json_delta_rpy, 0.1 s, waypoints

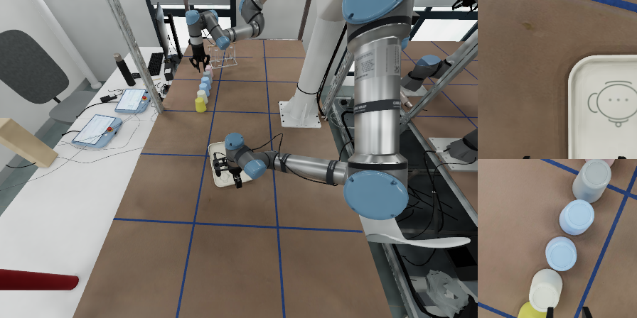R 676 -168 224, 0 0 -100, -93 -37 1, 33. L 415 577 52, 0 0 -100, 27 -96 0, 87. Camera 377 1052 914, 3 -58 -82, -100 -4 -1

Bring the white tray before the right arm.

{"right": {"position": {"x": 2.6, "y": -14.0, "z": -2.7}, "rotation": {"roll": 0.0, "pitch": 0.0, "yaw": -0.8}}, "left": {"position": {"x": -0.2, "y": 0.4, "z": 0.3}, "rotation": {"roll": -0.1, "pitch": -0.2, "yaw": 0.2}, "grip": 1.00}}
